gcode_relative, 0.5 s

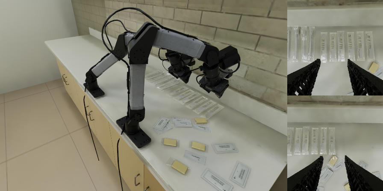R 367 -378 156, 50 0 -86, 0 -100 0, 55. L 381 -168 136, 50 -1 -87, -3 -100 -1, 69. Camera -274 -681 562, 50 66 -56, 80 -60 0

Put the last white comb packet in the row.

T1 G91 G1 X0.0 Y0.0 Z0.0 A0.0 B0.0 C0.0 S55.6
T2 G91 G1 X-0.3 Y0.6 Z-1.2 A0.3 B0.2 C0.0 S69.8
